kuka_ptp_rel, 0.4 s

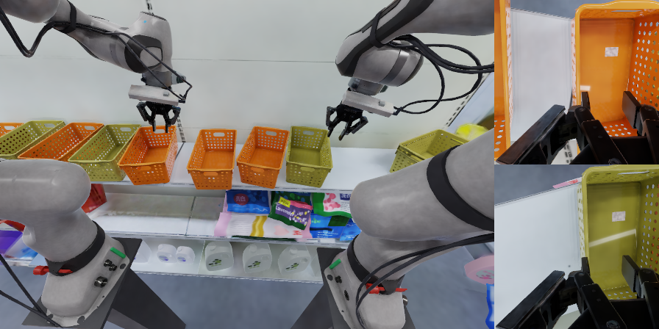R joints 6 -20 -9 -150 9 130 3, 402 -361 203, 0 18 -98, 20 96 18, 39. L joints 5 -15 -24 -142 5 121 -30, 399 275 212, -7 21 -98, -16 96 22, 40. Camera -227 -74 622, 74 4 -68, 5 -100 0

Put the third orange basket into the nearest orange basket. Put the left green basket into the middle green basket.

R: PTP_REL {A1 0.66, A2 7.24, A3 -0.61, A4 0.11, A5 3.06, A6 6.73, A7 -3.46}
R: GRIP(38.8)
L: PTP_REL {A1 0.44, A2 7.05, A3 0.42, A4 -0.01, A5 4.40, A6 6.43, A7 -3.49}
L: GRIP(40.0)
